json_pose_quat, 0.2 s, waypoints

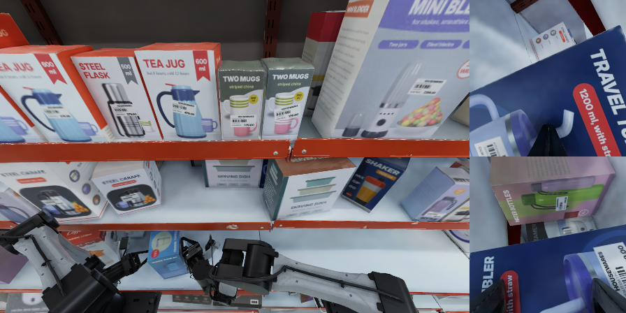R 228 220 167, 74 66 -10, -15 1 -99, 59. L 200 349 161, 59 -80 -9, -32 -33 89, 0. Camera -76 12 883, 77 1 -64, 1 -100 -1
{"right": {"position": [0.228, 0.220, 0.167], "rotation": [0.625, -0.661, 0.338, -0.242], "gripper": 0.059}, "left": {"position": [0.200, 0.349, 0.161], "rotation": [0.575, 0.734, 0.060, 0.355], "gripper": 0.000}}

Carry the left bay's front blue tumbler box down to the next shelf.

{"right": {"position": [0.202, 0.229, 0.163], "rotation": [0.631, -0.675, 0.318, -0.210], "gripper": 0.060}, "left": {"position": [0.202, 0.349, 0.162], "rotation": [0.570, 0.732, 0.070, 0.367]}}
